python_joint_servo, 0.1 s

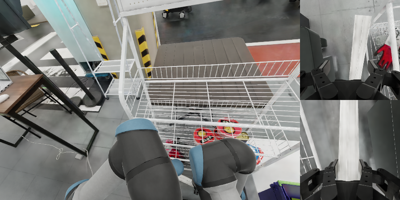R joints -157 -9 115 -195 -91 124, 328 -72 236, -1 -1 -100, -98 19 1, 40. L joints -238 -39 131 -171 -81 -142, 340 127 412, 3 23 -97, 99 -12 0, 75. Camera 183 32 1400, 60 26 -75, 18 -97 -19
right.servo_j([-2.748, -0.151, 2.004, -3.409, -1.582, 2.156])
right.gripper.move(0.040)
left.servo_j([-4.151, -0.680, 2.289, -2.993, -1.414, -2.482])
left.gripper.move(0.075)

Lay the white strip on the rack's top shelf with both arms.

right.servo_j([-2.736, -0.176, 2.026, -3.404, -1.598, 2.141])
right.gripper.move(0.000)
left.servo_j([-4.159, -0.661, 2.278, -2.996, -1.415, -2.488])
